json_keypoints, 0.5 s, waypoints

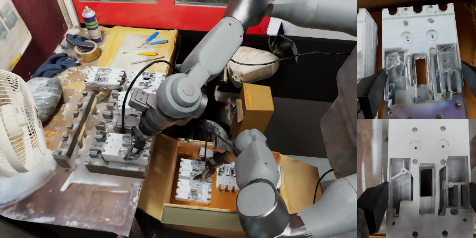R 655 95 322, 48 -1 -88, 0 -100 1, 75. L 444 4 31, 53 0 -85, 0 -100 0, 75. Camera 457 451 990, 8 -58 -81, -99 -13 0
{"right": {"points": [596.7, 96.1, 427.0, 654.8, 142.6, 321.6, 654.4, 48.0, 322.2]}, "left": {"points": [380.1, 3.8, 132.2, 443.9, -43.5, 30.6, 444.1, 51.0, 30.7]}}

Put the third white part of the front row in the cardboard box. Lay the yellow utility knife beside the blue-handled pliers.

{"right": {"points": [594.6, 94.4, 459.0, 652.7, 147.4, 353.6, 652.3, 39.8, 354.2]}, "left": {"points": [383.3, 3.2, 157.1, 446.4, -51.2, 55.3, 446.6, 56.6, 54.9]}}
